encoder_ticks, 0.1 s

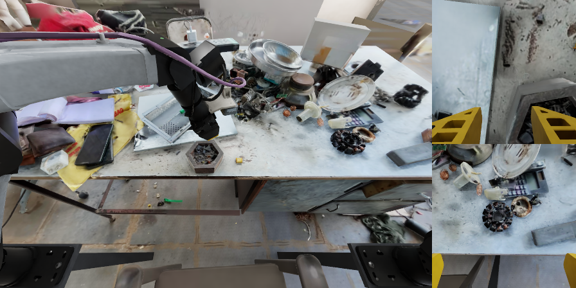R joints -13 77 99 -82 -7 -12, 280 -478 312, 51 0 -86, 1 -100 0, 93. L joints -49 135 122 -59 6 19, 333 15 81, 12 -31 -94, -94 -35 -1, 36. Camera 23 -3 440, 58 0 -82, 0 -100 0
1897,2926,3171,1114,1969,1908,93,1488,3581,3437,1376,2120,2264,36

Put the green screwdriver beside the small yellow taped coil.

1897,2926,3171,1114,1969,1908,93,1542,3526,3412,1420,2135,2229,37
